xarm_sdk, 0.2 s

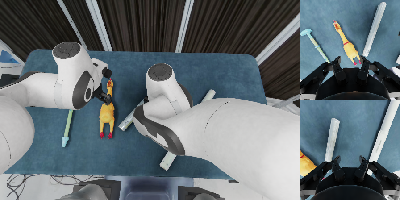R 404 -27 123, 0 -3 -100, -33 -94 3, 68. L 419 237 180, 0 2 -100, -38 -92 -2, 66. Camera 148 -12 850, 39 4 -92, 7 -100 -1
right.set_servo_cartesian([403.7, -26.7, 122.7, 178.1, -0.6, -19.2])
right.set_gripper_position(676)
left.set_servo_cartesian([418.5, 237.3, 180.3, -178.7, 0.6, -22.5])
left.set_gripper_position(656)

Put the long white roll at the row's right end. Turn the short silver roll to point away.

right.set_servo_cartesian([374.4, -120.3, 123.8, 180.1, 0.1, -26.3])
left.set_servo_cartesian([434.3, 148.2, 162.6, -180.0, 0.1, -29.1])
